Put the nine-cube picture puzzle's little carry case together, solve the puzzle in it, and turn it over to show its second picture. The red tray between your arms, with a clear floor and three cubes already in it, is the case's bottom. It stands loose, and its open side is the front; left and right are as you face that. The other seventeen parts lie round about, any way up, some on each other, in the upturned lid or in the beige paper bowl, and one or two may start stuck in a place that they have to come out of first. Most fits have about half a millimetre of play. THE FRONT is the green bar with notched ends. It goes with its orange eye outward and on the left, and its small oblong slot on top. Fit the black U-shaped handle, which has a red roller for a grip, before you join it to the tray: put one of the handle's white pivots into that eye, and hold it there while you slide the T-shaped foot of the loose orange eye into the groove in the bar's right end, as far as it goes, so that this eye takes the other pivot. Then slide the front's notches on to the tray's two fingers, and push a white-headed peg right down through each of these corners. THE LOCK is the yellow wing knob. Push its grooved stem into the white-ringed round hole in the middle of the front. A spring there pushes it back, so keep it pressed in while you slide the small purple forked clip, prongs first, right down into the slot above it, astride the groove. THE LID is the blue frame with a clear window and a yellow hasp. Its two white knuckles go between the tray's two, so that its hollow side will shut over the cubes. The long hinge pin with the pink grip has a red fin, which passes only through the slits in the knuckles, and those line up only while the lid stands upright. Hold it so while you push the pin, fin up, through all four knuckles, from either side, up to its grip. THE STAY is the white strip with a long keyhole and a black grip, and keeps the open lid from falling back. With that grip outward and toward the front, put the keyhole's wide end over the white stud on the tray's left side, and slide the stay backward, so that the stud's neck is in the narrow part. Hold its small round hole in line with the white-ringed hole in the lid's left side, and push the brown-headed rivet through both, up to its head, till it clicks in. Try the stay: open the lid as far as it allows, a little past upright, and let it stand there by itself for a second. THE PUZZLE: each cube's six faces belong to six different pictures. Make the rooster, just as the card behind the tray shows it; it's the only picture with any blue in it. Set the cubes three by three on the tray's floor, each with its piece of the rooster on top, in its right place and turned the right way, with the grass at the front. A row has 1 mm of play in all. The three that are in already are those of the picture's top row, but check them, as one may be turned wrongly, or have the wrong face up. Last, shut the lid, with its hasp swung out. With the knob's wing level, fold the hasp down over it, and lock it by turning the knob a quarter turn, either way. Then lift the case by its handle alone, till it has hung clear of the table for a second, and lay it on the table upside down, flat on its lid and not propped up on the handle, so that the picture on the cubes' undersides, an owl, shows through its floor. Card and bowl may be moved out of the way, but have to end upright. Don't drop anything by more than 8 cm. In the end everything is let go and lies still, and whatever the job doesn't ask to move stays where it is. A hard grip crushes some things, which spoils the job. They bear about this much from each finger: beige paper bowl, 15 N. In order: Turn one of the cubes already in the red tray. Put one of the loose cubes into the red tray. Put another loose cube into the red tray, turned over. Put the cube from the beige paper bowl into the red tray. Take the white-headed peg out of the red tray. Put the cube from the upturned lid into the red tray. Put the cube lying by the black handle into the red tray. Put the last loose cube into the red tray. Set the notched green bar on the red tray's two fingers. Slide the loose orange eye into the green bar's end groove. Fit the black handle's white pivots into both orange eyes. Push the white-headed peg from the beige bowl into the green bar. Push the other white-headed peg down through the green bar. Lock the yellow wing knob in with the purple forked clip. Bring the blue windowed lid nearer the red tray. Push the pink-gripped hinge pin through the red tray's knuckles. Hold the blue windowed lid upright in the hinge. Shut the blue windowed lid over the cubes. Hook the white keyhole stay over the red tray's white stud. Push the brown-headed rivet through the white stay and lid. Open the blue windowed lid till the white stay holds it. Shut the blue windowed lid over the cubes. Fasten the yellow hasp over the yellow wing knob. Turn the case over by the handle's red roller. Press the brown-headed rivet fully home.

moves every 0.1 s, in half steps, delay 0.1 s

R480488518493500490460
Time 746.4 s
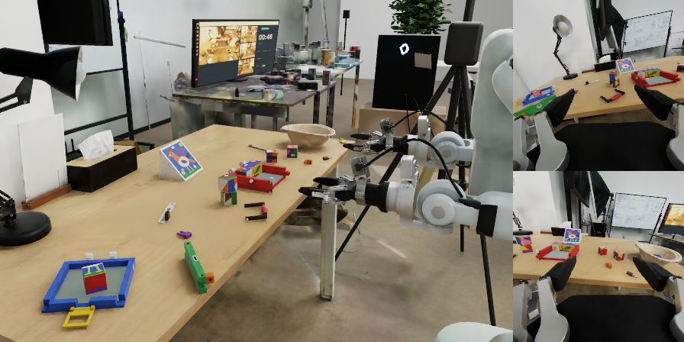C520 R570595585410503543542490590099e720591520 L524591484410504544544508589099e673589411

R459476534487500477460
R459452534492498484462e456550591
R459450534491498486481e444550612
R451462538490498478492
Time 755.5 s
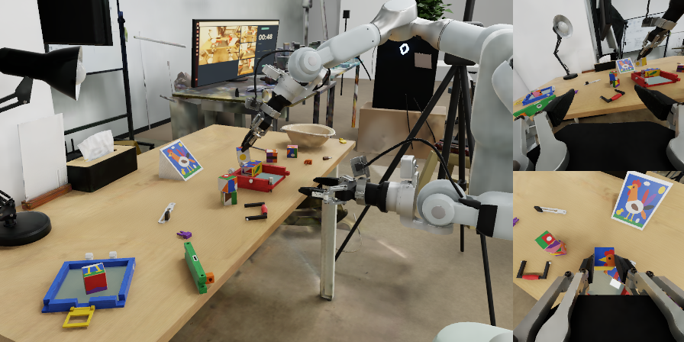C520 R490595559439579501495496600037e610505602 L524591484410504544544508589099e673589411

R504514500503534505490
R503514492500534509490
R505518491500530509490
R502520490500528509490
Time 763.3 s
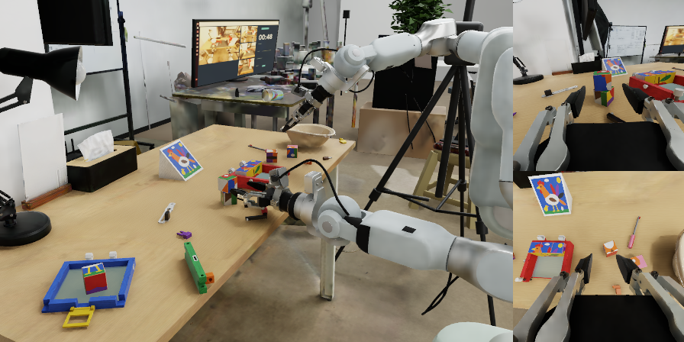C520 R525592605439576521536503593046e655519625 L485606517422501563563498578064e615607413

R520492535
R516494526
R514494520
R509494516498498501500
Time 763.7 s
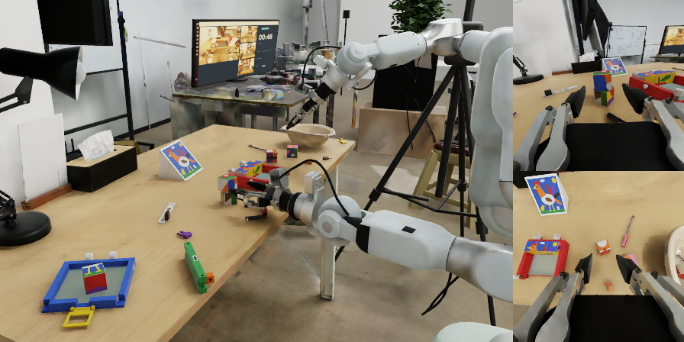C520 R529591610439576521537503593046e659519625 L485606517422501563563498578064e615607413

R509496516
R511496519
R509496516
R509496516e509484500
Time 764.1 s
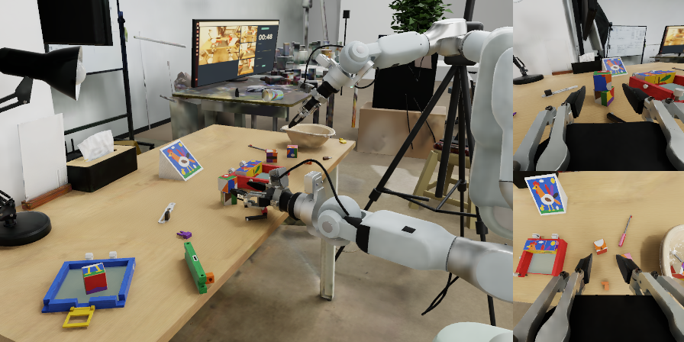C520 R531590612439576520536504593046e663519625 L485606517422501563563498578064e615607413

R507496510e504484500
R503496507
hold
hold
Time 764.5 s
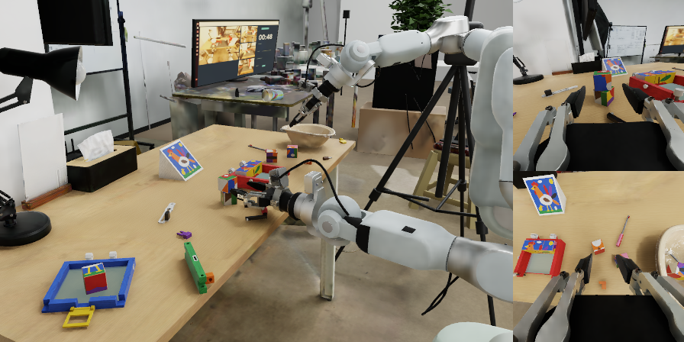C520 R531590614439576520536504593046e664517625 L485606517422501563563498578064e613607414

hold
L479500516498498501500
L456500533497496499500
L459500534
L470500525
L486506513499500498462
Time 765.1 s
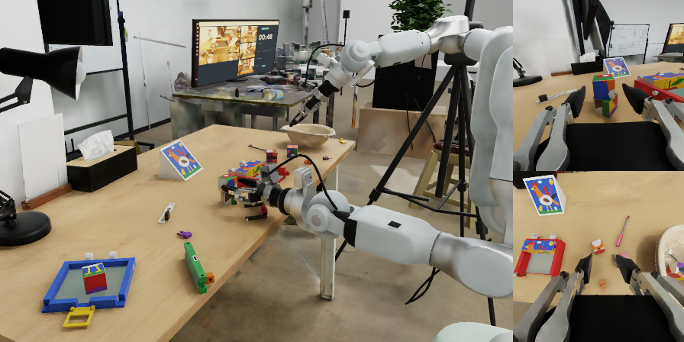C520 R531590614438576520536504593046e664517625 L478606522421501561561498579064e609608419

L496502506500500500462e490498498
L501504502500502500473e495498494
L501502502500502500490
L500502500499500498490
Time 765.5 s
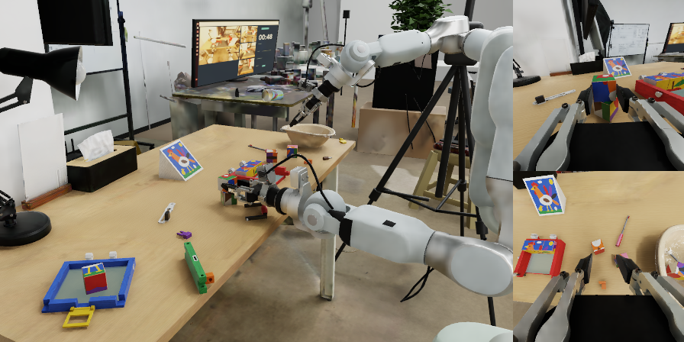C520 R531590614438576520536504593046e664517625 L477606523421501562562498579038e607608419

L500502500499500498490
L501476497
L502452495497500497490
L502456481483500492490
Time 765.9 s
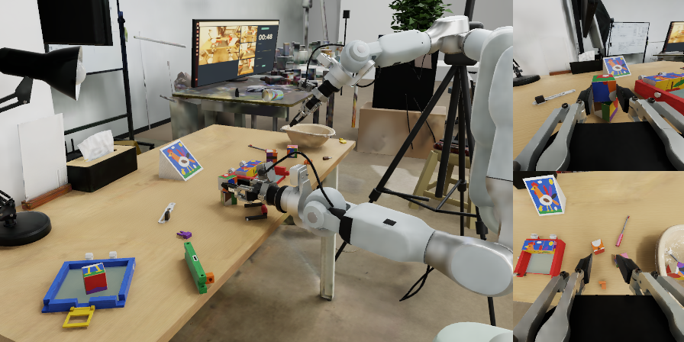C520 R531590614438576520536504593046e664517625 L478603523421505561561498579038e606607418

L504472470474502486490
L503482463471502485490
L504486465471502485490
L505492467470504483490
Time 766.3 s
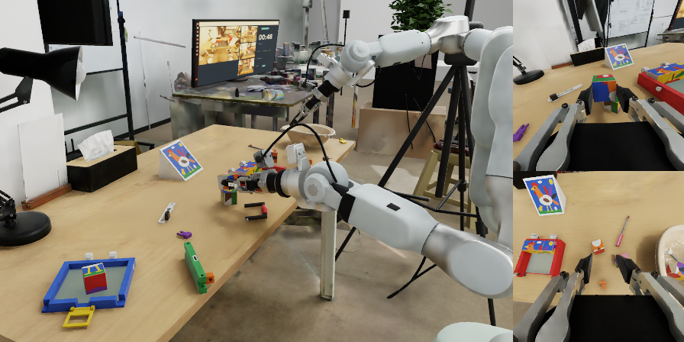C520 R531590614438576520536504593046e664517625 L478603516424528558562507578038e599602410

L505492467470506483490e435458455
L502492466473506484490e378386393
L502496466470506483490
L504504461464508484490e351294397
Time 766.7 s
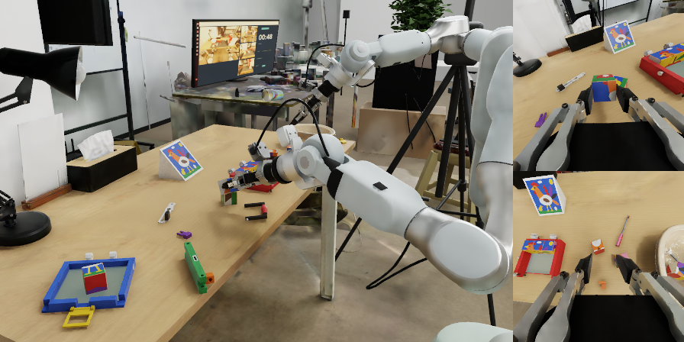C520 R531590614438576520536504593046e664517625 L479604509432550554567511574038e581584398

L502502462464510484490e380302441
L500502462466510483490
L497502460468510484490
L495500456468510484490
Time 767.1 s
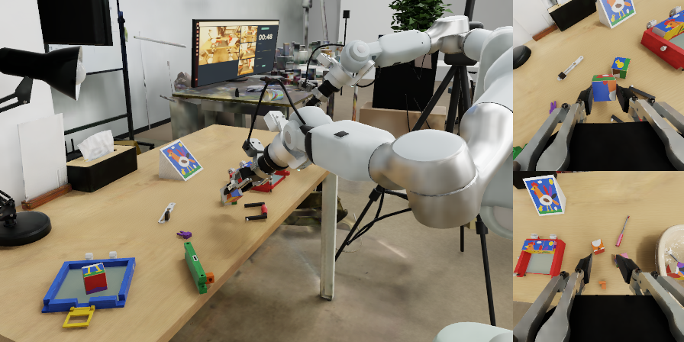C520 R531590614438576520536504593046e664517625 L481606503445571544574517565038e559547388

L495502456469510481490e450320530
L493502452468510479490e458316548
L491500447466510478490e467316568
L486498440466510478490e479328583
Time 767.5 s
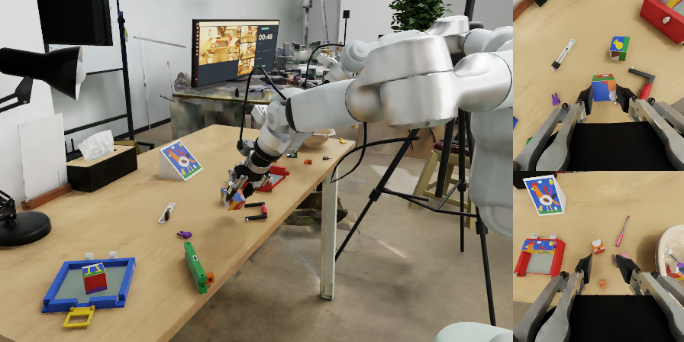C520 R531590614438576520536504593046e664517625 L483609498462587533582515554038e551516396

L481496440469510481490
L488502446471510480490
L493504451472510478490e496404610
L489500467483504488490e500434581
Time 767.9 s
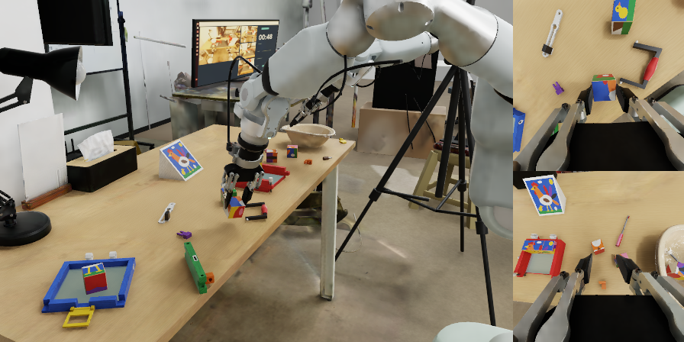C520 R531590614438576520536504593046e664517625 L483611489481597517589510543038e548492413

L486498469485502491490
L501506469484506485490
L497504475484508485490
L496506482490504492490e500478557
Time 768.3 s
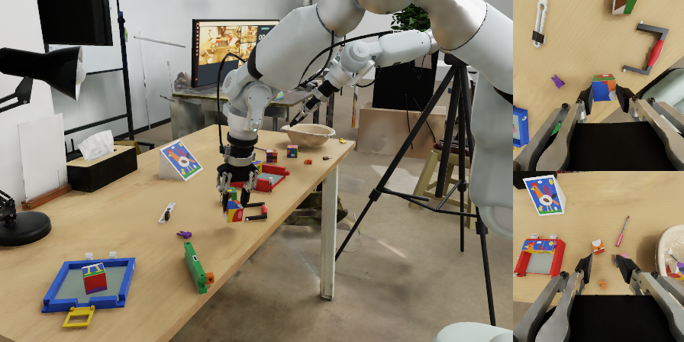C520 R531590614438576520536504593046e664517625 L482611484490599508592507539038e547484427

L495504485493502494490e503480554
L500502480491504491490
L497502479489504490490
L501504482489504490490e499494560
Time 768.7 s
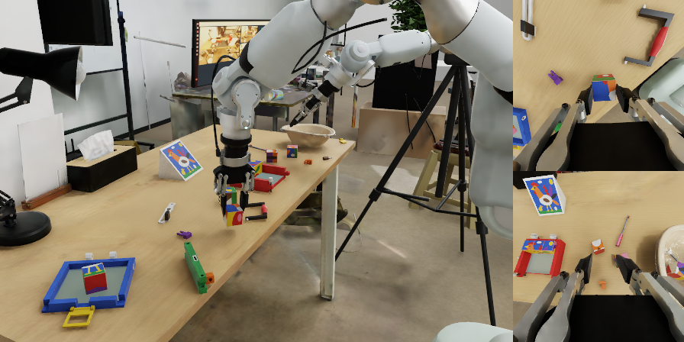C520 R531590614438576520536504593046e664517625 L482612482495600503593504536038e547482436

L501506482491504489490e501494565
L497502484493502494490
L495502489
L501502497e503496512
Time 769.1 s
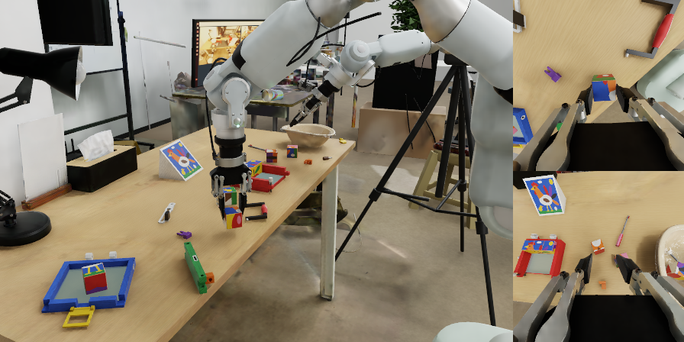C520 R531590614438576520536504593046e664517625 L482612480500600498594500534038e547481445

L504502498e503496512
L503502497
hold
hold
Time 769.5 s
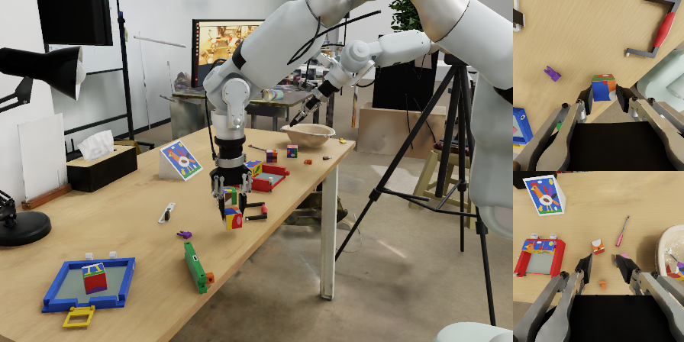C520 R531590614438576520536504593046e664517625 L482613479501600498594500534038e547481446

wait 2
L500510500
L500520500
L500526500e498506529
L498526501e501504537
L495514494499502503515
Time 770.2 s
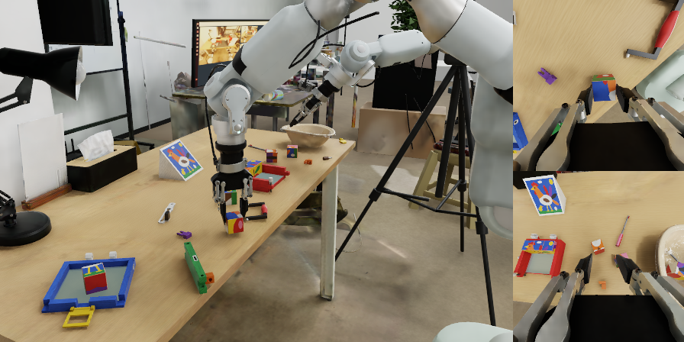C520 R531590614438576520536504593046e664517625 L483617480501600499594500534038e546482449

L497508493498500501515
L499502498500500500512
hold
hold
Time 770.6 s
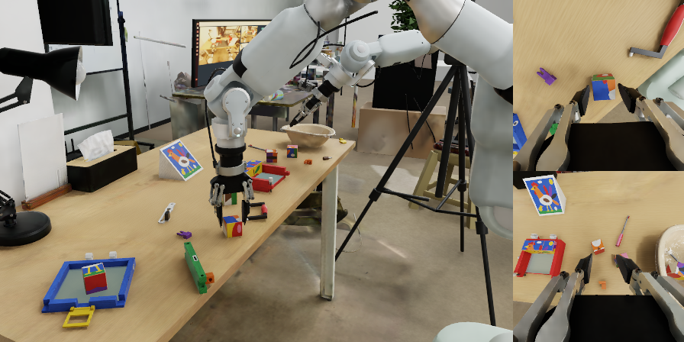C520 R531590614438576520536504593046e664517625 L482617480500600498594500534051e547482450

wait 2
L501476497
L501450497503500501500
L498448496517500508512
L502466490529500511512
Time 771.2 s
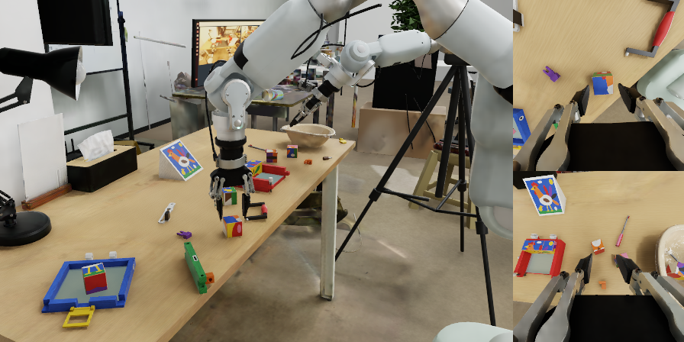C520 R531590614438576520536504593046e664517625 L482610480497600503594501533054e549478445

L513482485533498509509e523472410
L512486488533500509500e522484409
L511486486531500510500
L509488487531500510500
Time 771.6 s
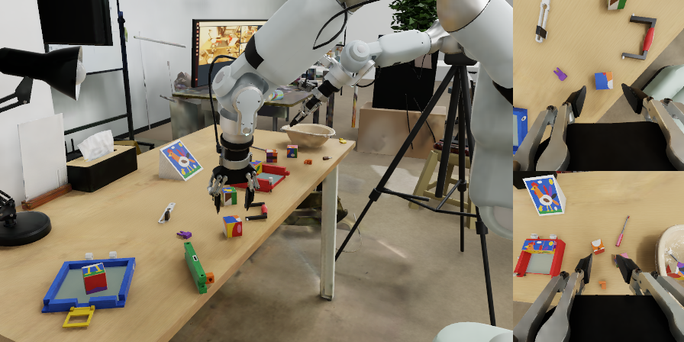C520 R531590614438576520536504593046e664517625 L483607477490596527594500534063e554475426

L511486491533500509500
L508488488533500509500e526532385
L505494491519500507500e517526422
L503494503507498501500
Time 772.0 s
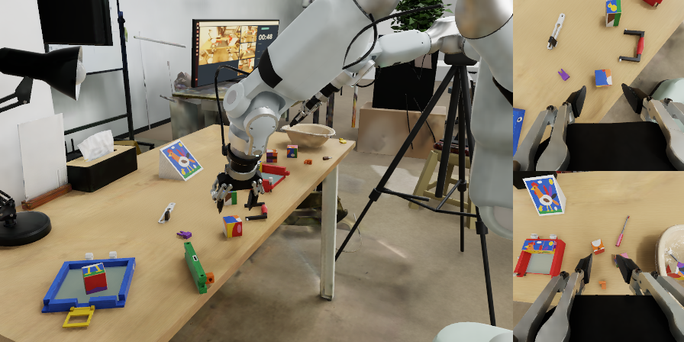C520 R531590614438576520536504593046e664517625 L484605473484588545594499534063e557478409

L501492511
L498496505
L499496503
hold
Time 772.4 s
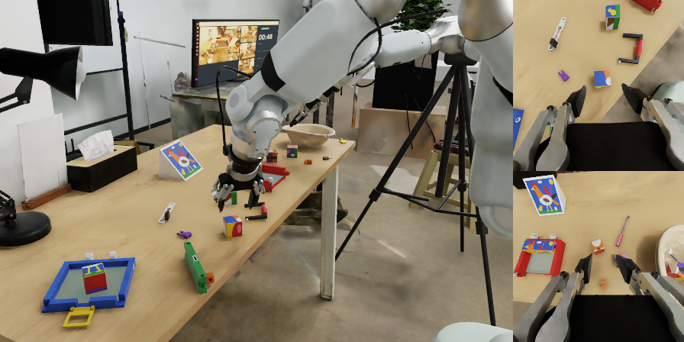C520 R531590614438576520536504593046e664517625 L484604474484588545594499534063e557479408

hold
L494524516
L488550532
L495542522
L497528512
L491524515
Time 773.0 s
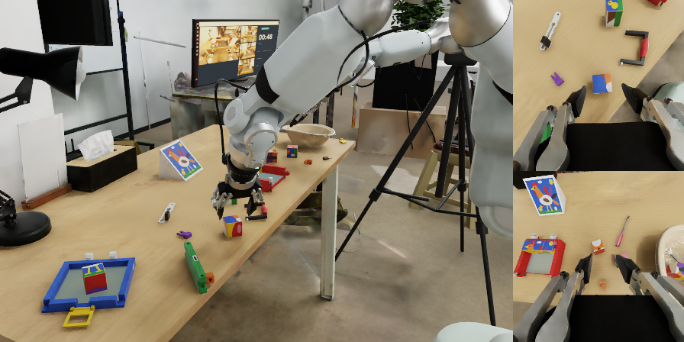C520 R531590614438576520536504593046e664517625 L483611479484588546594499534063e553483411

L496518511500502500464e489518501
L497506503500502500464e497510493
L497500499501500502473
L501502497500500500490
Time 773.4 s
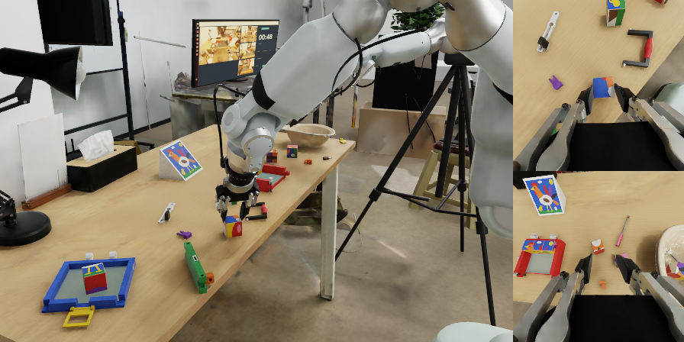C520 R531590614438576520536504593046e664517625 L482613480484588546594500533037e552485411

L502502499500500500490
L502502499500500500490
L500478500
L501452502
L503448530500490500490
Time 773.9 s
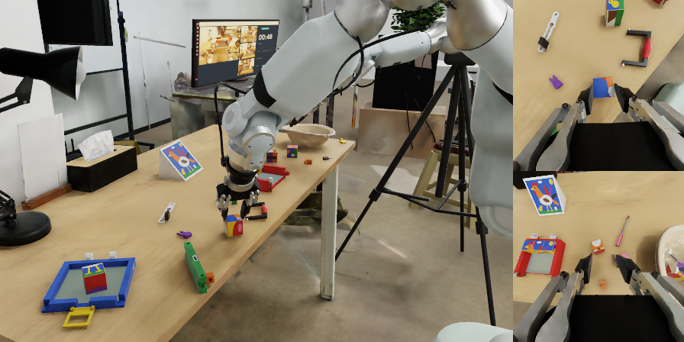C520 R531590614438576520536504593046e664517625 L482609480484588545594499533037e553483412

L508460556499482498490
L518470567499486498490
L515474566498486501490e500492513
L517480569498484501490e497494517
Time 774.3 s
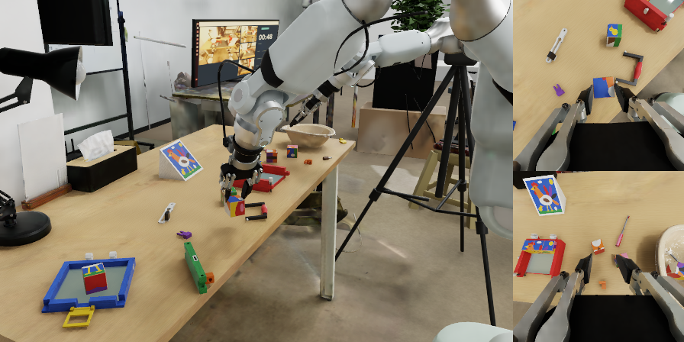C520 R531590614438576520536504593046e664517625 L483603490479589541589500546037e554478414

L519480579499484498490
L514490549499492498490
L511492548500490500490
L511494557498482501490
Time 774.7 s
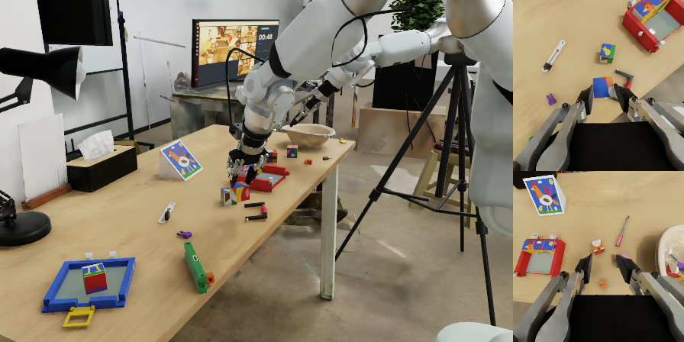C520 R531590614438576520536504593046e664517625 L485600501475589539583499556037e553477420

L520488577498484501490
L513494547499490498490
L512496545500490500490
L509496558498482501490
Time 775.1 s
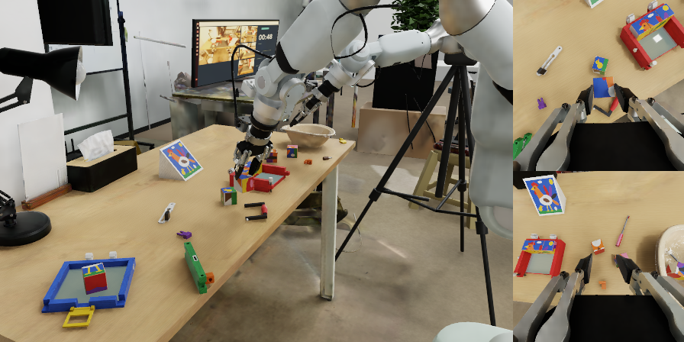C520 R531590614438576520536504593046e664517625 L487599512471589535576499565037e552476428

L519492579500484500490e494492569
L510494550501490502490
L504496547501488502490
L507498558500482500490
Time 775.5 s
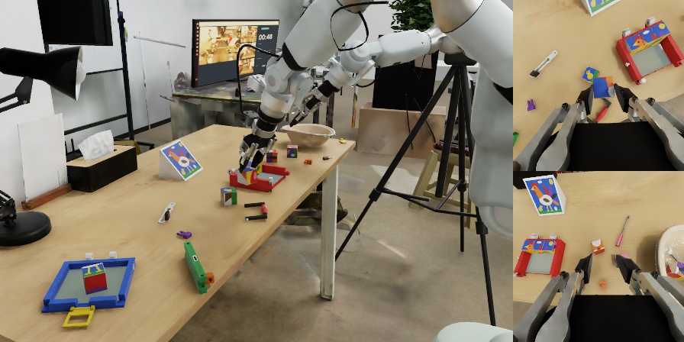C520 R531590614438576520536504593046e664517625 L490598523467589531568499573037e551475438

L514496577501484502490
L507496549501490502490e481528515
L507500548501488502490e472542506
L509504562503482501490
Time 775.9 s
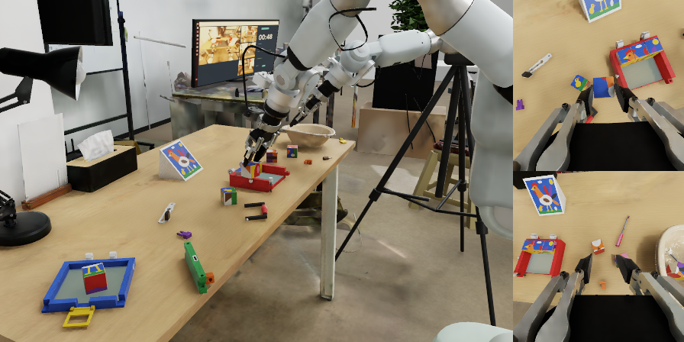C520 R531590614438576520536504593046e664517625 L492598533463589527559500581037e549479446

L518502578503484501490
L508500551501488502490e478544519
L502500539501490502490e470556501
L507506539504490498490
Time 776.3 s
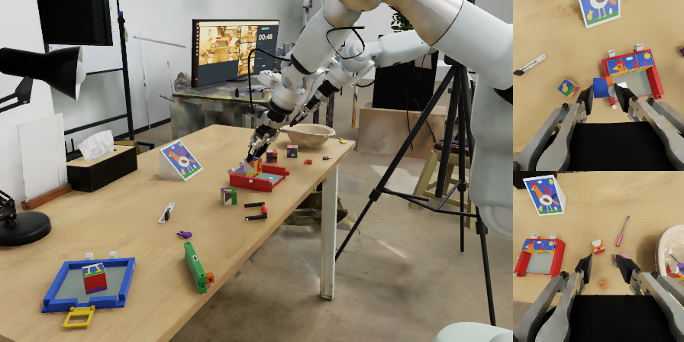C520 R531590614438576520536504593046e664517625 L494598544460588524551500586037e545486452

L508504541503492501490
L503502530501492502490e483544510
L502502523501494502490e477554497
L506504522504494498490
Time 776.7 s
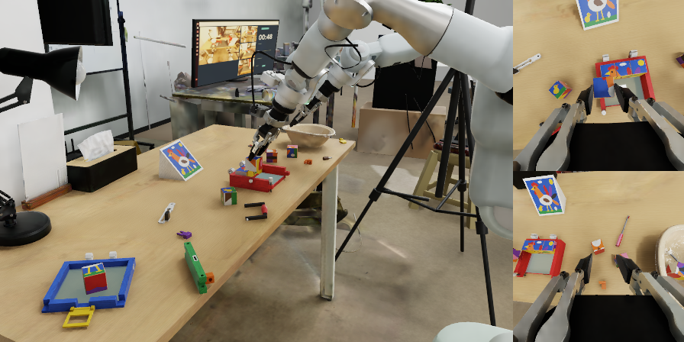C520 R531590614438576520536504593046e664517625 L495599550457588522547500588037e542493455

L505502520
L501500517501496502490e487538501
L502500514e484550499
L508504516501496497490
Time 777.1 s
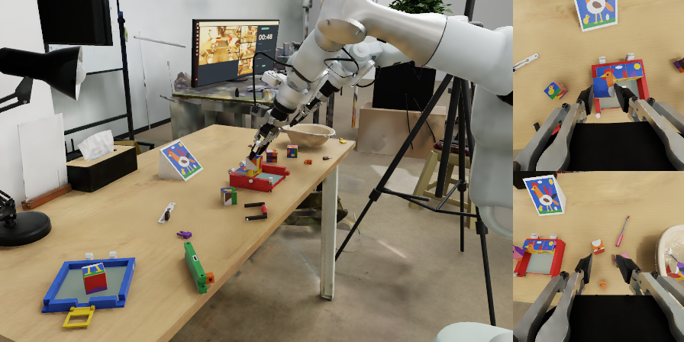C520 R531590614438576520536504593046e664517625 L496599553456587522544500590037e540500455

L503500512
L501498506e492528497
Le491526491
hold
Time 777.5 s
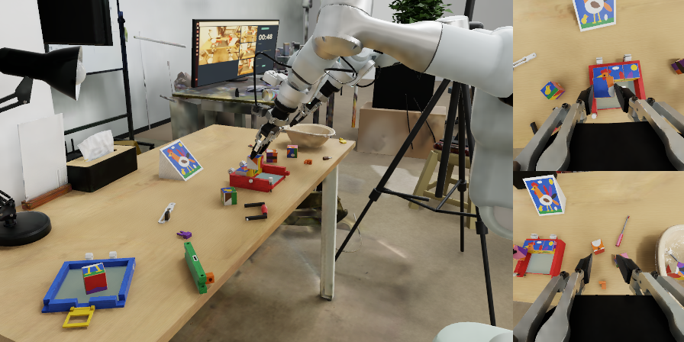C520 R531590614438576520536504593046e664517625 L496599554457588521543500590037e538504455

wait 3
L500502500500498500490
L501504497
L502520499e489548490
L502532499e486564489
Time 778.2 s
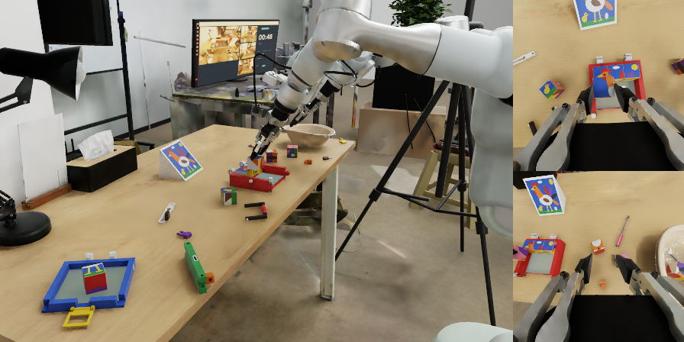C520 R531590614438576520536504593046e664517625 L495600554455587521543500590037e538508454

L508534498
L504522500
L498518501
L500520500e495542494
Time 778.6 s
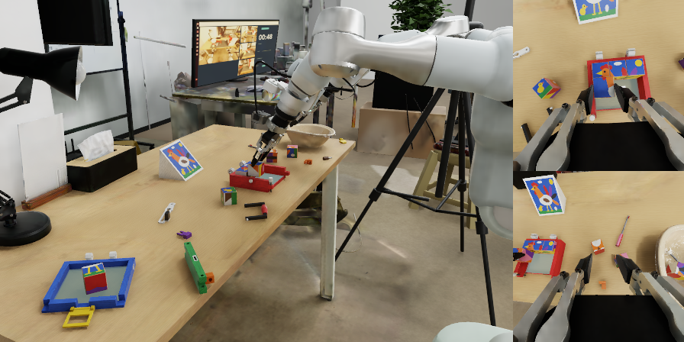C520 R531590614438576520536504593046e664517625 L496605554457588521542500591037e536515453

L501520497e494546492
L504518498
L499512498
L496512495
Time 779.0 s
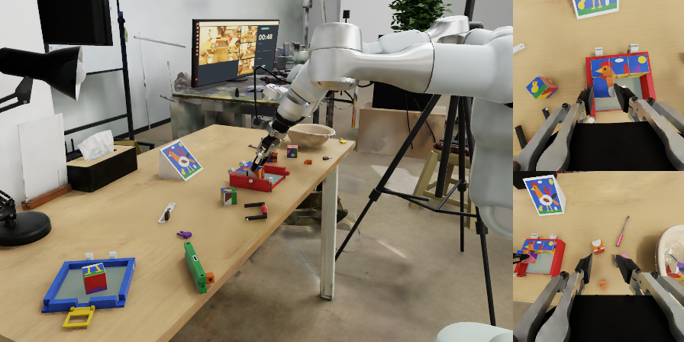C520 R531590614438576520536504593046e664517625 L496608554456588521542500591037e536520453

L497512495
L499508494e498520492
L499504498e499518494
L502504499
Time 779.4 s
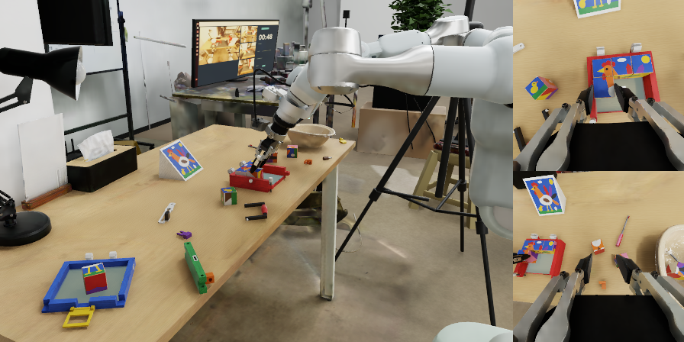C520 R531590614438576520536504593046e664517625 L496610554457588521542500591037e536522452

hold
hold
R489520501503490507518 L496500500
R479540503506480517518 L495500503
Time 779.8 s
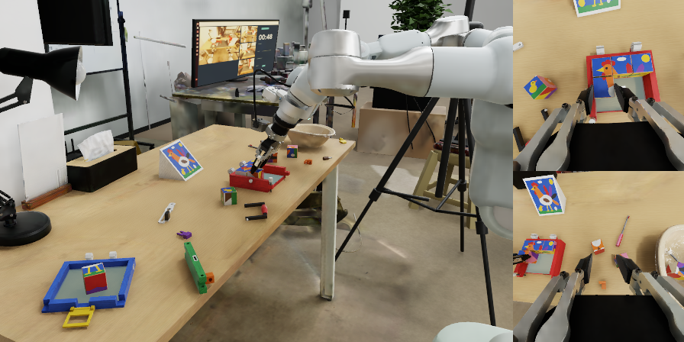C520 R530590613437575520534504594049e664518625 L496610554457588521542500591037e536523452

R487560506507480519512 L495504503
R487562510507480519500 L499508503
R485560507507480519500 L501506502500498500514
R489554509508484516500 L501502502500498500510e499516498
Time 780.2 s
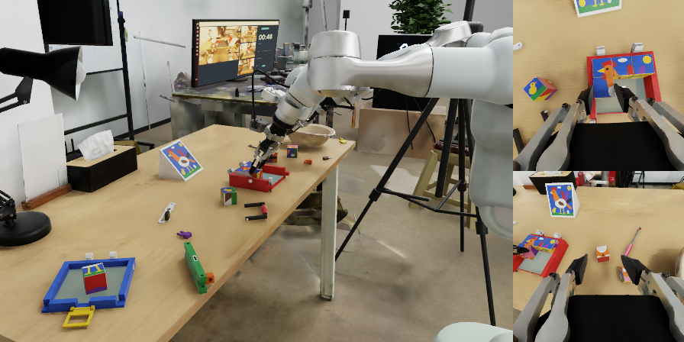C520 R525599614421561511516503599063e667523626 L495610554456588521542499591039e536524452

R494542507505490511500 L500502500500500500507e500516496
R496530506503494507500 L504492498
R493522503503494507500 L505480497
R494520501503494505500 L504474500
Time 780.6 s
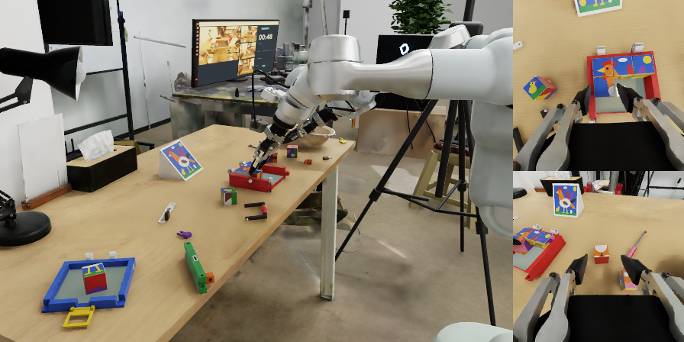C520 R523605615416554508510500600063e668525626 L496609553457588520542500591046e536524452

R496518500503494503500 L504478500
R496516500503496503500 L502482499
R495514498503496505500 L502482499
R495516498502496504500 L502482499e498508492
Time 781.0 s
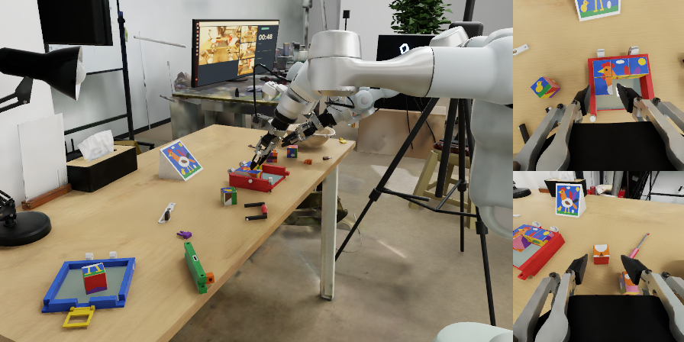C520 R522607615414551506506499600063e667527626 L496606553457588520542499591046e535523451

R496516502502496504500 L504482498e498508492
R496510500 L504490500
R500510500 L503496501
R498504496
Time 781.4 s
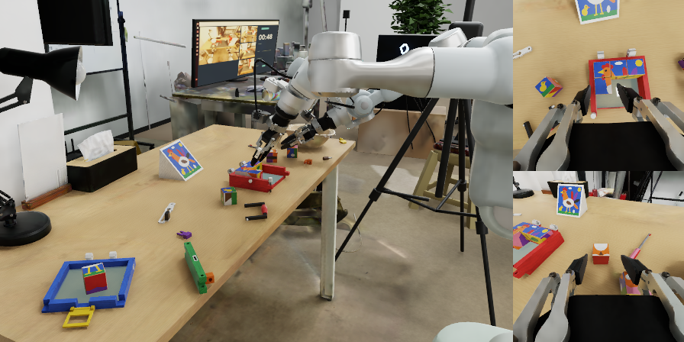C520 R522609616413549505505498600063e666528626 L497603553457588521542499591046e535523450

R498502496
hold
hold
hold
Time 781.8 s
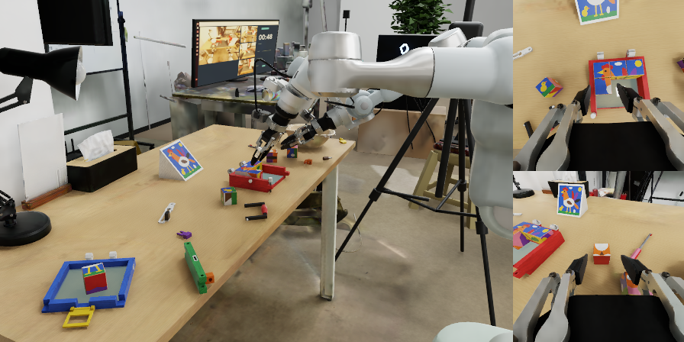C520 R522609615413549505505498600063e666528626 L497603553456588521542499591046e535523449

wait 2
L494492472
L487482444503500501500
L486478440
L493478446504504500500
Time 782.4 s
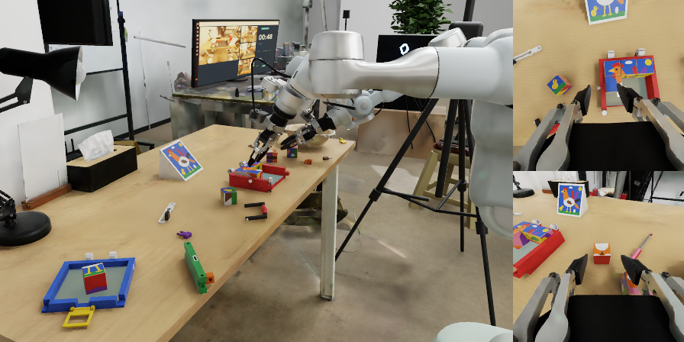C520 R522610615413549505505498600063e666528626 L494601544456587521541499591046e535522441

L491476442
L487476442
L491476447503502501500
L491476442e514502430
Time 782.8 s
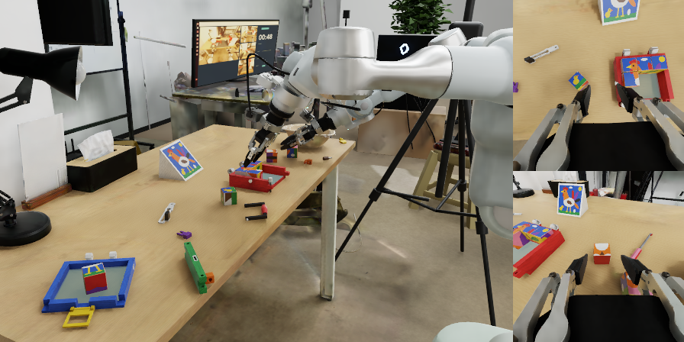C520 R522610615413549505505498600063e666528626 L492597532456587523543497590046e537521427

L489478443503502501500e516502433
L490480445504502500500
L489480443
L488478446503502501500
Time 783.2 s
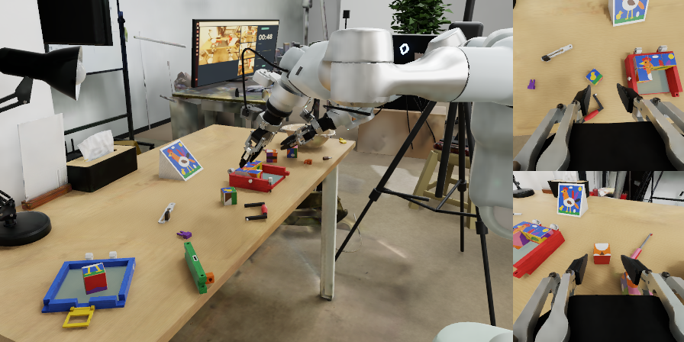C520 R522610615413549505505498600063e666528626 L489594521456587525543496590046e540521416

L496486473
L497488479
L498488477503502501500
L492486473e515480471
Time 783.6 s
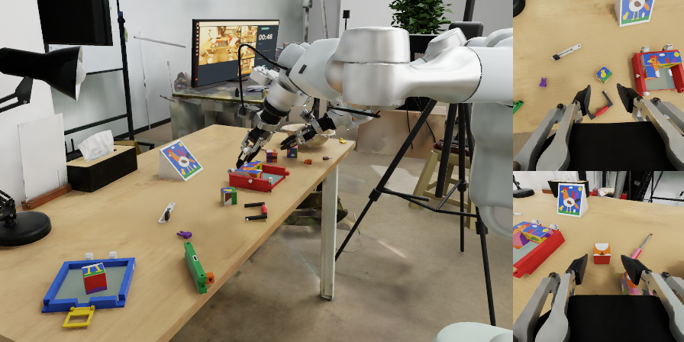C520 R522610615413549505505498600063e666528626 L487591512456586526544495590046e543519407

L497490479e511478480
L497492484
L499496487
L499496489
